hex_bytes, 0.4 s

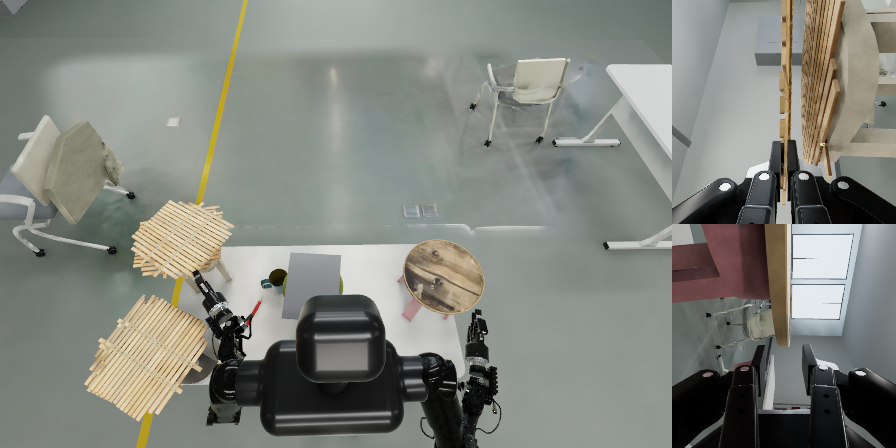R 524 1180 347, 23 5 97, 1 -100 5, 31. L -490 1136 477, -62 -2 78, -2 100 1, 7. Camera 1431, 1 85 52, 100 -2 0

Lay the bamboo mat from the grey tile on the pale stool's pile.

800800800800800800A2A7C092088A7E879C807FFF
